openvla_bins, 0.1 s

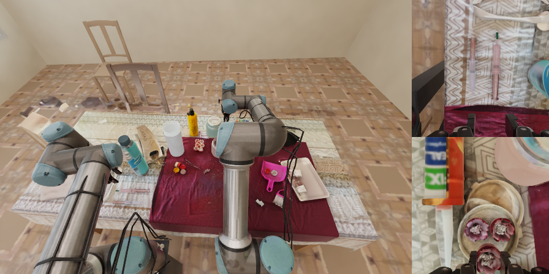R 138 -88 1202, 3 64 77, -18 76 -63, 29. L -393 176 778, 24 62 74, 0 -77 64, 38. Camera 929, -3 -64 -77

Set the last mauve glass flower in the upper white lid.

128 129 129 128 128 128 1 128 128 128 128 128 128 110
